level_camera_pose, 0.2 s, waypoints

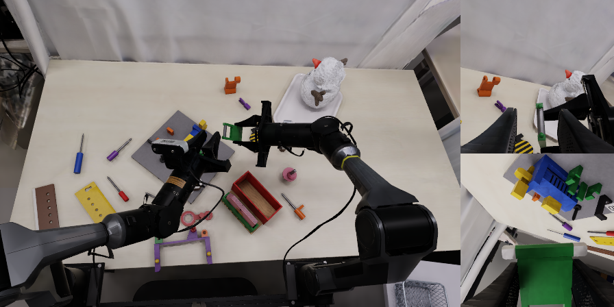R 96 658 356, -78 56 28, -5 38 -92, 39. L 14 589 306, 41 15 90, 84 -45 -31, 31. Camera 859, 10 91 41, 99 -11 0
R524665339422556528495538408039 L504647327541515590584455469031

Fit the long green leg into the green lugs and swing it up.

R520660341419550530487535407000 L504648326542516589584455469031
